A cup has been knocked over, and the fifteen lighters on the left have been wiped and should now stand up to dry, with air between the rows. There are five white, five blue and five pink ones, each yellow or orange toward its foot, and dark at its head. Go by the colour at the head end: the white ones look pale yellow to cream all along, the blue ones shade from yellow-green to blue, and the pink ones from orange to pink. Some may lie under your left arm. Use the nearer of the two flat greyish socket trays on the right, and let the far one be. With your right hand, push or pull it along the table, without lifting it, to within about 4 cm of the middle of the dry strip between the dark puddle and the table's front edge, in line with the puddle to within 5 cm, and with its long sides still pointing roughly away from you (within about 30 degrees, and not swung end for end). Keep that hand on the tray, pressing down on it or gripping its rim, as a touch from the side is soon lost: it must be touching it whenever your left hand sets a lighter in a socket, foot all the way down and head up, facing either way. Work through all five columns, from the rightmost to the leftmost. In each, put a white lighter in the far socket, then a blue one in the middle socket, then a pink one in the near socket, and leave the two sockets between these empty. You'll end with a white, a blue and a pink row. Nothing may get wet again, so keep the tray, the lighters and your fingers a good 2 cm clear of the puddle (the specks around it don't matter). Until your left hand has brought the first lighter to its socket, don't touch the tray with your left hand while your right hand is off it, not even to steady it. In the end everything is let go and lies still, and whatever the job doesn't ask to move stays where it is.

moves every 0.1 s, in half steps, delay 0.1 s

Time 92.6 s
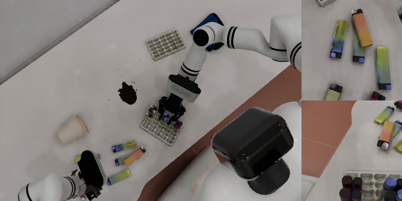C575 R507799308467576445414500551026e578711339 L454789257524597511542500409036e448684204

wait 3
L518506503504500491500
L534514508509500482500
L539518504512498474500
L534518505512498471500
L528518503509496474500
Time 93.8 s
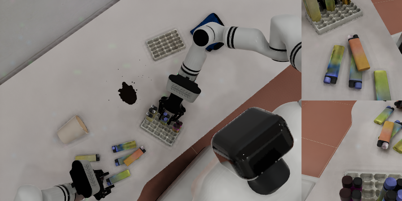C575 R507799308467576445414500551026e578711339 L463795259550584523542500409036e453695210

L521528508
L515526506
L509520502
L504510501500500500464
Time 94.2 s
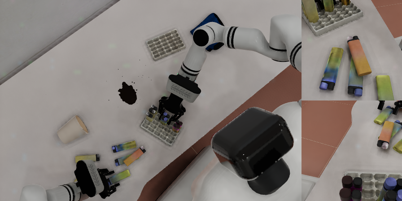C575 R507799308467576445414500551026e578711339 L467800260552582524542500409036e455699214

L500504500498500499464
L498502499500500500478
L500502500500500500480
L498502499500500500480
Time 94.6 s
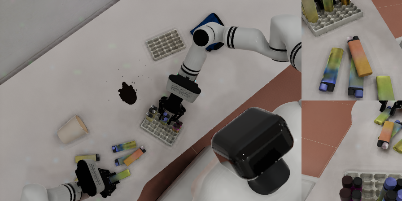C575 R507799308467576445414500551026e578711339 L467801261552582524542500409022e456699215

L497502498499500502480
hold
hold
L498502496
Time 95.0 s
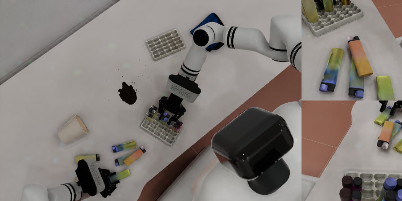C575 R507799308467576445414500551026e578711339 L467801261552582524542500409022e456699215

L498502496
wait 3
L500488500
L502474501
L512452514498490496490
L520440523493482492490
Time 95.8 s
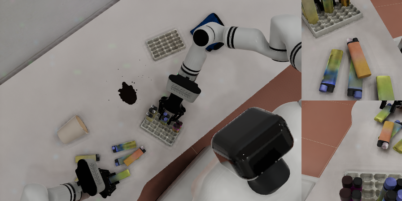C575 R507799308467576445414500551026e578711339 L468797261551582524544499410022e455697211

L524444528485462486490
L526454532477442480490
L527466528474436475490
L525472526472434474490
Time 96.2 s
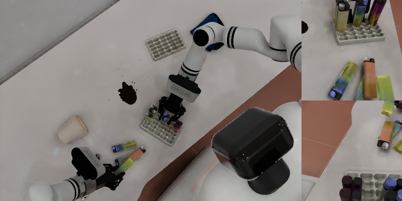C575 R507799308467576445414500551026e578711339 L473788266551581529571480432022e453693204

L527476528473434472490e494482478
L527476528474436471490e493480482
L522476531473436470490
L526478532474436468490
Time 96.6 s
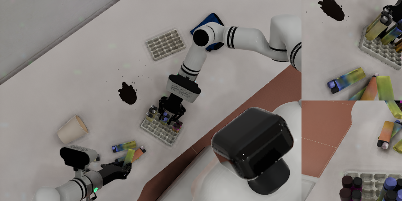C575 R507799308467576445414500551026e578711339 L477785270551578536586456475022e453691200

L529482532475438466490
L527482530474438465490
L529482532473438462490
L529484532474440461490
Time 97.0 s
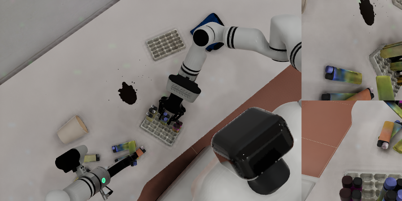C575 R507799308467576445414500551026e578711339 L483782277549574546567434534022e453690197

L529486532474440461490e493490502
L529486534476440459490e491488506
L524486538475440456490
L525488536475442456490
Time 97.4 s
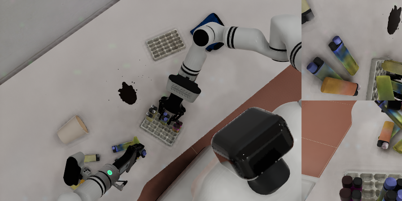C575 R507799308467576445414500551026e578711339 L488780283548570553521432570022e452688197

L531488536476444455490
L532488537478444453490
L531492536477446450490
L531494536477446448490
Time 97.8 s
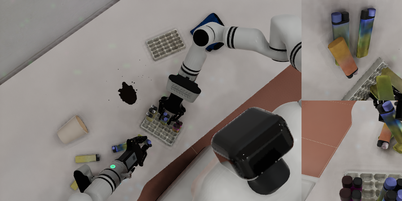C575 R507799308467576445414500551026e578711339 L493780288545566560466450580022e453690198

L531498536477448448490
L532500537480450450490
L532504537482458457490
L534508535484466461490e512528521
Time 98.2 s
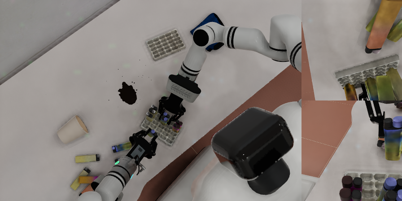C575 R507799308467576445414500551026e578711339 L498781295543561567425483564022e455694200

L530512537492478474490
L528516536498488486490
L520506523500496490490
L513494512502500494490
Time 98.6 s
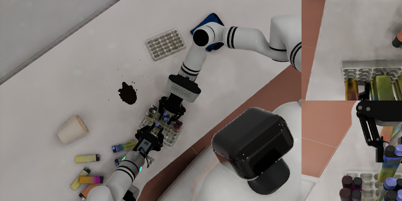C575 R507799308467576445414500551026e578711339 L502785300543559569415499553022e458699204

L506492509
L506492509
L505492506
L505492506
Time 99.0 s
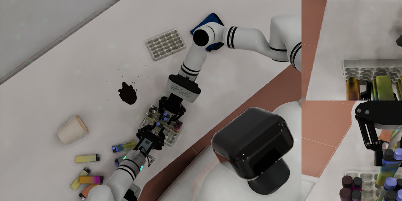C575 R507799308467576445414500551026e578711339 L502786300543558569415499553022e458700204

L504494505
L505496504
hold
hold
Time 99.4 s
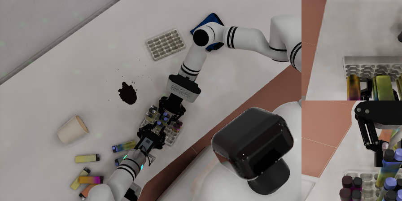C575 R507799308467576445414500551026e578711339 L503785301544557569415500553022e458700204

hold
R500502500 L502500504499500502490
R500504500 L505502506498500503490
L506506505
L504508505
L503510502
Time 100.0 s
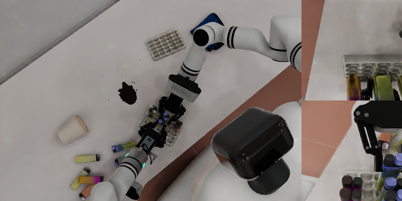C575 R507799308467576444414500551026e578711339 L504785302543558569415499553022e458700206

L502508501
L501506498
L498508499
L500508500
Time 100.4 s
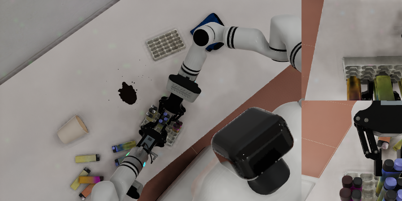C575 R507799308467576444414500551026e578711339 L504787303543558569415499553022e459701207

L500508500
L500510500
L500510500
L498510499
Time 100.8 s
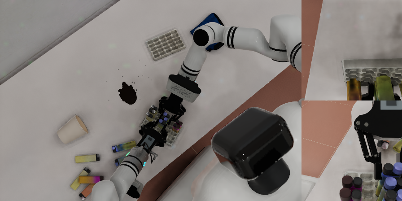C575 R507799308467576444414500551026e578711339 L504788303543558569416499554022e459703207

L498510499
R500502500 L500506500
R500502500 L500500500
R500502500
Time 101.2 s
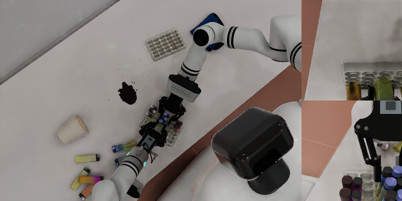C575 R507799308467576444414500551026e578711339 L504789303543558569415499553022e460703207

R500502500
R500502500
R500502500
L498500499500500500514
R500504500 L498500499500500500510
L498500499499500502507
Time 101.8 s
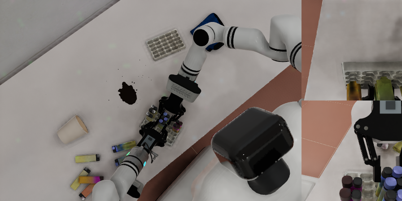C575 R507799308467576444414500551026e578711339 L504789303543558569415499553027e460703207

hold
L487484480
L475468464
L448466439496504515500
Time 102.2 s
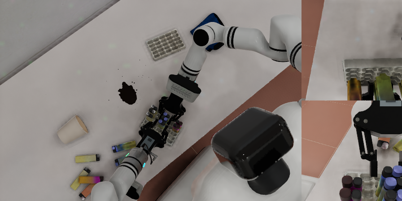C575 R507799308467576444414500551026e578711339 L503786301543558569416499554031e458700206

L432468424491508528500
L419480417484518551500
L414484421478528569500
R500502500 L411484436477532570506
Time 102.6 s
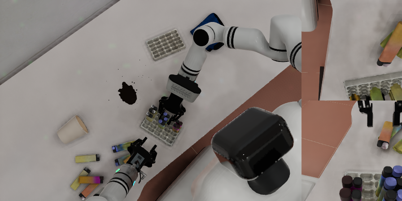C575 R507799308467576444414500551026e578711339 L493781284533574558425483564031e448682203

R500500500 L413490440472530564506
L426506419462534561500
L432508424460534557500e494480551
L440510437459538552500
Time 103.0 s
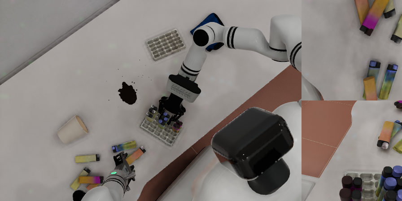C575 R507799308467576445414500551026e578711339 L476781271505594535458470586036e443668214

L455512446458540543500
L466514462462536534500
L474516468466530529500
L485520476474522521500e519544544
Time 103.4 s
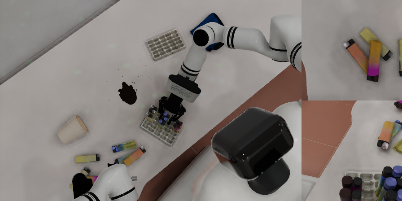C575 R507799308467576445414500551026e578711339 L466783261484598511487487598036e444669228

L493526482482516511500
L498518486489506504500
L500504493
Le499508494
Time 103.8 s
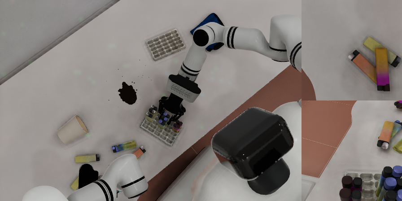C575 R507799308467576445414500551026e578711339 L464787258474597501500499600036e447676235

Le500506493
L500500493
L501500496
hold
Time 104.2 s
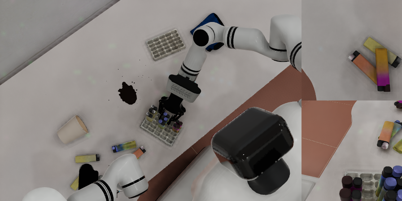C575 R507799308467576445414500551026e578711339 L463787258474597500500500600036e447676234

hold
hold
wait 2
L483508502499500512500
L465516506499500524500
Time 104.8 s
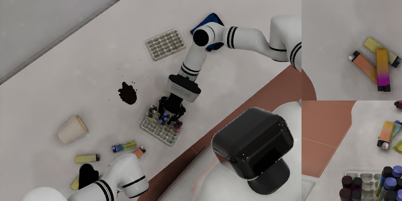C575 R507799308467576445414500551026e578711339 L463787257474597500500500600036e447676234

L466520509500502533500e539580514
L474522508500502540500e556606505
L483530502499500534500
L490534503499500524500
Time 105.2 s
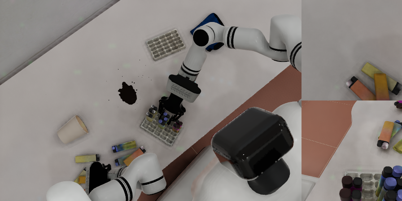C575 R507799308467576445414500551026e578711339 L454791259448586500500500600036e455692237

L489530502500500513500
L493530500e516532469
L490524500e510524467
L494518498
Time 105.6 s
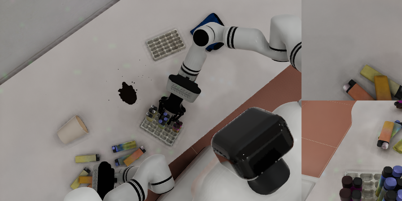C575 R507799308467576445414500551026e578711339 L451796260441581500500500600036e462702234

L498510499500500500465
L500504500500500500464e508516473
L498502499500500500478e508516473
L498502493500498500480
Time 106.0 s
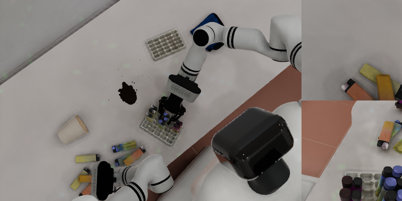C575 R507799308467576445414500551026e578711339 L451798260441581500501500600022e463705231

L500502497498500499480
L500502497498500499480
hold
hold
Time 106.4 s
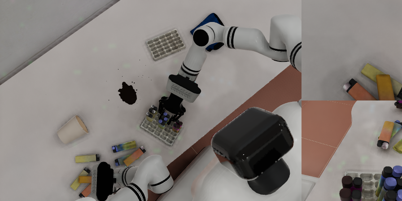C575 R507799308467576445414500551026e578711339 L451798260442581500500500600022e463706229

L504480501
L509460504
L528442519514496495490e499504474
L550434530525492486490e503512460
L566448529542482471490
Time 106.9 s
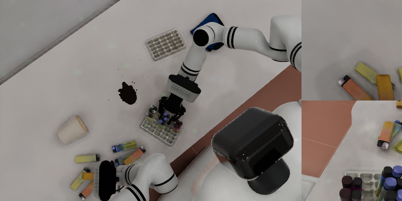C575 R507799308467576445414500551026e578711339 L457790263446584504498494600022e462705226

L570456537556474459490
L571466536554470451490
L572472537551470446490e508486369
L575478536546470442490e520482370
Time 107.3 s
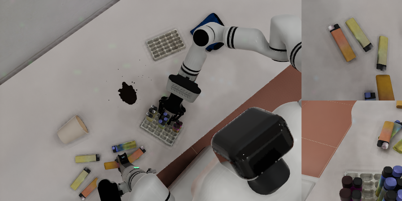C575 R507799308467576445414500551026e578711339 L474781272472591531472462588022e461704208

L579486534542470437490
L580492537536472432490
L575496536530474430490
L571500538526478429490
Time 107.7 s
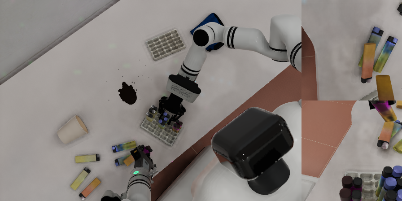C575 R507799308467576445414500551026e578711339 L493778282508583556435462566022e464699188

L567504540521480428490e479484512
L556512545516484439490e462496554
L552514551511488448490
L541514548509498472490
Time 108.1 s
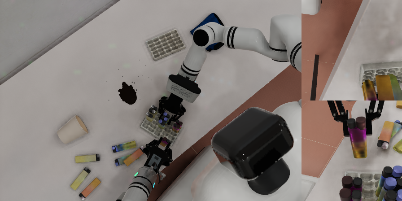C575 R507799308467576445414500551026e578711339 L508781289536564568414494551022e461697191

L526516545507502490490
L520510523
L510500510
L502498504
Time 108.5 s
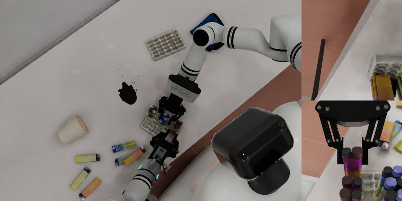C575 R507799308467576445414500551026e578711339 L513784295541558570414500551022e459700201

hold
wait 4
R500502500 L502506501
R500504500 L502510504497502500490
L506508505
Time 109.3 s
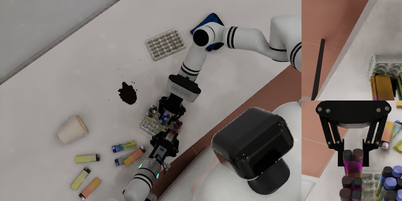C575 R507799308467576445414500551026e578711339 L513785295542558570414500551022e459700202

L505508506
L503508502
L502506501
L502506501
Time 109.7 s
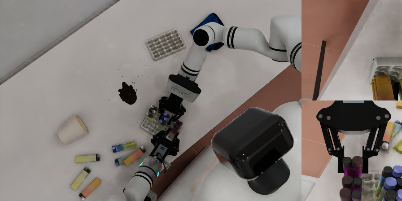C575 R507799308467576444414500551026e578711339 L513786296542559569414500552022e459701204

L503506500
L501508498
L501508498
L498510499
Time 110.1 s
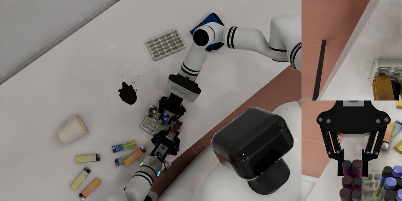C575 R507799308467576444414500551026e578711339 L514787297542558570414500552022e459702205

L500510500
L500510500
L500510500
R502502501 L500504500
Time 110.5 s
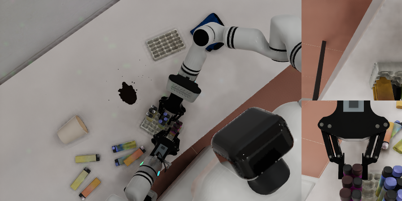C575 R507799308467576444414500551026e578711339 L514789297542558569414500552022e459702206

L500500500
Le506504492
Le506504492
hold
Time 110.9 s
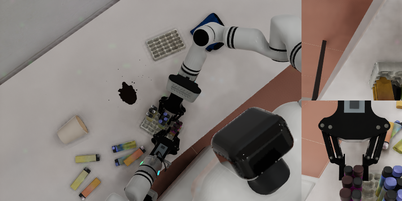C575 R507799308467576444414500551026e578711339 L514789297542559569414501551022e460703206

hold
hold
hold
hold
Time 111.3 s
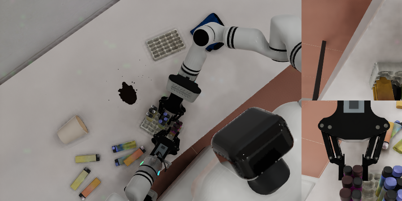C575 R507799308467576444414500551026e578711339 L514789297542559569414500552022e460703205

L498500499500500500514
R500504500 L498500499500500500510
L498500499500500500508
hold
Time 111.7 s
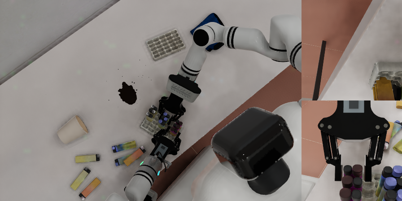C575 R507799308467576444414500551026e578711339 L514789297542559569414500552031e460702205

L485484484
L471468468
L440466457496504515500
L418468453490508530500
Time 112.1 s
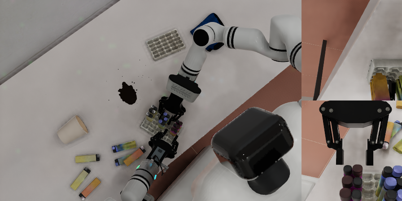C575 R507799308467576444414500551026e578711339 L512785294543558569415500552031e458699203

L402480457482518551500
L401492459476526565500
R502502501 L401498466471532566506
R502500501 L403504470468534563506
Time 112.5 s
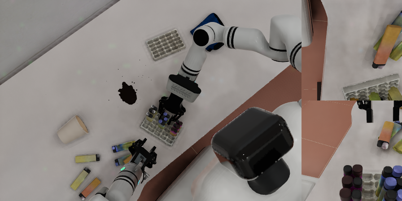C575 R507799308467576444414500551026e578711339 L492781284525581554428479566032e449684201

L403502483467538560500e474460598
L412506484462540557500e489476604
L430512487458538546500
L440514493456540542500
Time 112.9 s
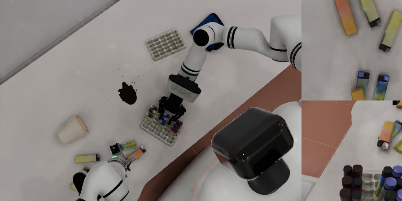C575 R508799308467576445414500551026e578711339 L472783278497597525460476589036e445676220

L452512501463534532500e527514598
L468514503468530526500e532534567
L483526490474518515500
L494526498483514510500
